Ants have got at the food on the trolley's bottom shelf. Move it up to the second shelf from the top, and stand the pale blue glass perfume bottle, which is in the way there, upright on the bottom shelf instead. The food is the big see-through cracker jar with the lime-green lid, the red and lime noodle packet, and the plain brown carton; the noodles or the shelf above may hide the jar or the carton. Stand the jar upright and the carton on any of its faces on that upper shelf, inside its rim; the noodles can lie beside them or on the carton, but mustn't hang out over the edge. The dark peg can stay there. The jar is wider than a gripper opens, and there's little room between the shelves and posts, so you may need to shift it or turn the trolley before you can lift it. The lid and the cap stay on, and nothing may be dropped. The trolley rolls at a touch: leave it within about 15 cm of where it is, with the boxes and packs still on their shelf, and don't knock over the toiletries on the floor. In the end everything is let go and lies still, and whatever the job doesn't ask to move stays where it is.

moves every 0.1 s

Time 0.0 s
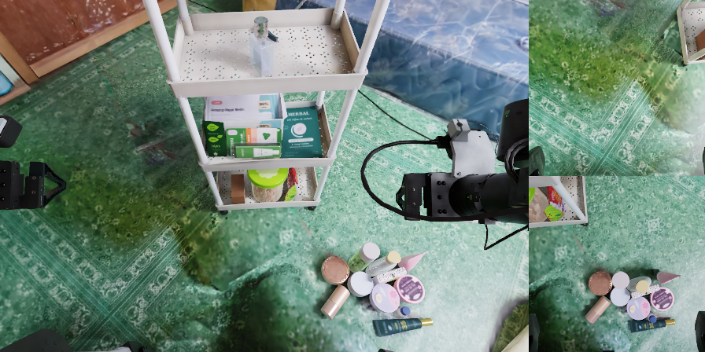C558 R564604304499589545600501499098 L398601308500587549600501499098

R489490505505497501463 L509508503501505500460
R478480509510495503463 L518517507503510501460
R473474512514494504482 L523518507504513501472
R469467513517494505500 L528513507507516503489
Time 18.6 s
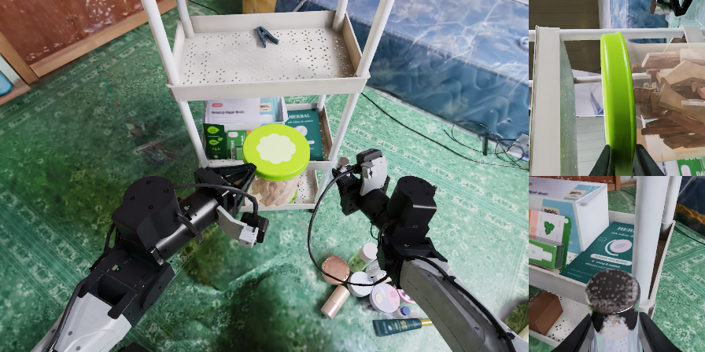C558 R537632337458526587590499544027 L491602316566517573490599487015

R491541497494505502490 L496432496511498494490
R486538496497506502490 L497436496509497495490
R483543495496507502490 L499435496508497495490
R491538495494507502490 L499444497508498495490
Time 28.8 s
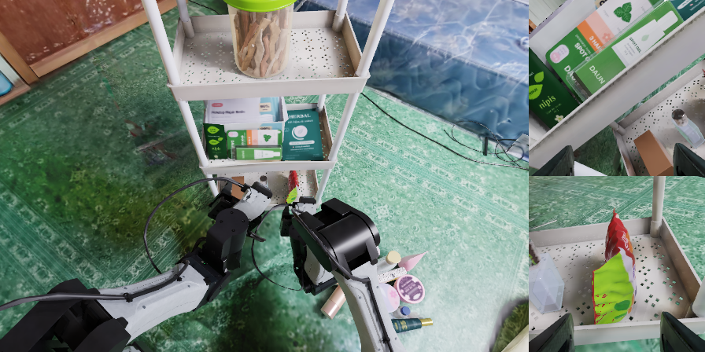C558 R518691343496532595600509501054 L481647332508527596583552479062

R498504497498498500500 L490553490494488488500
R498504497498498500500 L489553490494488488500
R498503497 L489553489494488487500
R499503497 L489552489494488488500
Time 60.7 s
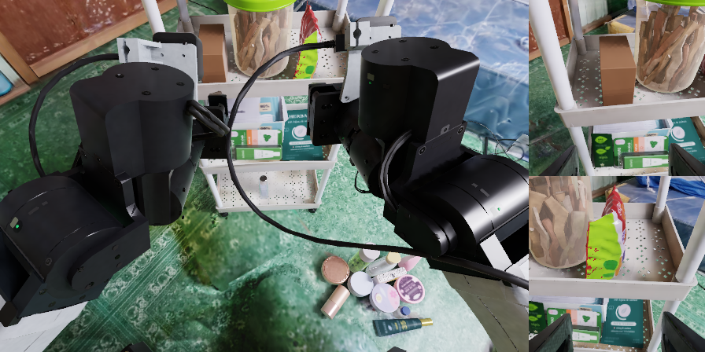C558 R520566329489533594599499512056 L473566323502530595600499498056

R503501488 L501502502
R503501491 L501502501
R501502494499500500500 L501502501
R500503497 L501502501
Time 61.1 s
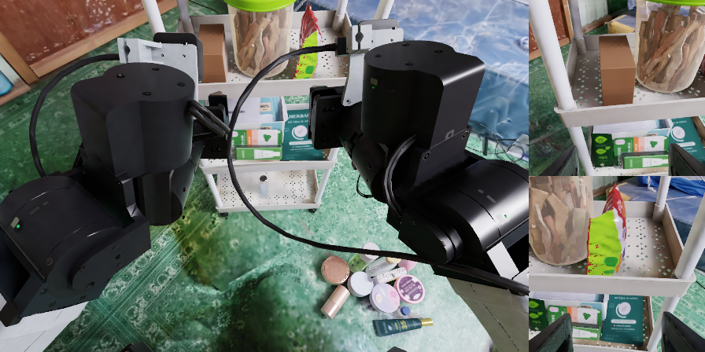C558 R520566328489533594599499513056 L474566323502530595600499498056

R499502497 L501502502
R499501497 L501502502
R499500497 L501502502
R500501497
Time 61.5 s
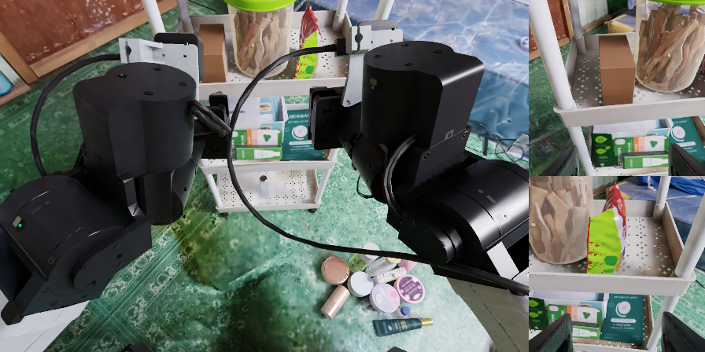C558 R520566328489533594599498513056 L474566323502530595600500498056

R500501497
R499501497
R499501497
R500501497
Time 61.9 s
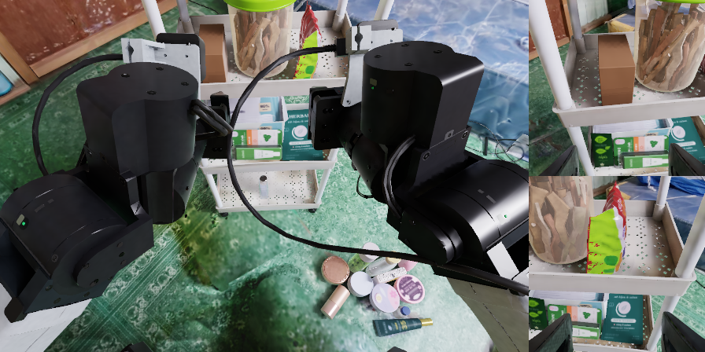C558 R520566328489533594599498513056 L474566323502530595600500498056

R500500497
R500501497
R500500497
R499501497
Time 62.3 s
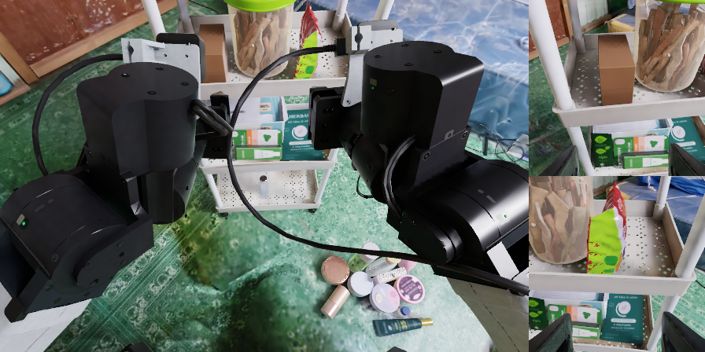C558 R520566328489533594599498513056 L474566323502530595600500498056

R500500497
R500501497
R500500497
R500501497
R500501497
R500500497
R500501497
R500501497
R500501497
R500501497
R500501497
done
